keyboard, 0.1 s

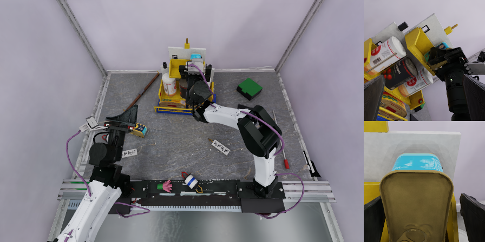R 49 553 594, 13 -26 96, 99 -3 -14, 75. L -216 559 364, 10 -28 96, 47 -84 -29, 81. Camera 857, -3 87 49, 100 3 0

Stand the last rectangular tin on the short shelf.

R> a3 s6 q1 L> x1
